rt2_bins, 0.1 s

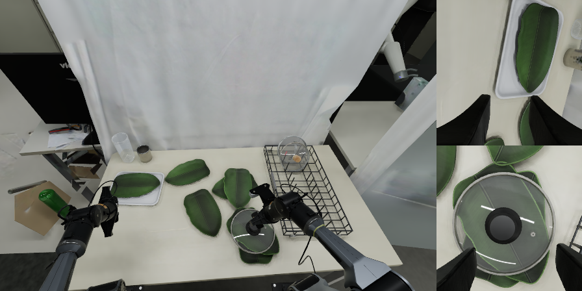R 232 -209 183, 25 9 -96, 39 -92 2, 72. L 259 354 211, 56 14 -82, 81 13 57, 35. Camera -98 -7 913, 70 -3 -72, -2 -100 3

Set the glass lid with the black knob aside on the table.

0 129 129 119 128 129 128 72 127 128 130 127 128 129 163
